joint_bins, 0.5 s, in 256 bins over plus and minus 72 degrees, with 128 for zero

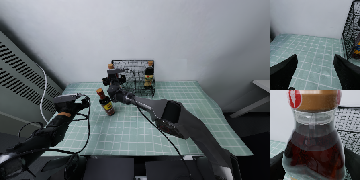R joints 57 140 -123 -85 44 96, 467 178 194, 93 24 -27, 25 -97 -1, 97. L joints 12 55 -10 8 -23 -10, 282 351 176, 93 18 -33, 19 -98 -1, 69. Camera 18 17 530, 69 2 -73, 0 -100 -2

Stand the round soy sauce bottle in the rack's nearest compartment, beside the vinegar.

114 100 165 136 77 110 255 128 71 136 124 182 131 178
